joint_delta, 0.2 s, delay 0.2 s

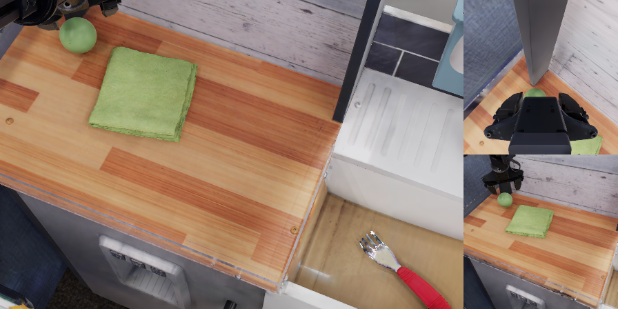R joints 20 18 18 26 27 -43, 366 169 203, 37 33 -87, 68 -73 1, 50. Camera 36 -172 732, 41 20 -89, 43 -90 0

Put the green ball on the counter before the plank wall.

R505508509517482482501
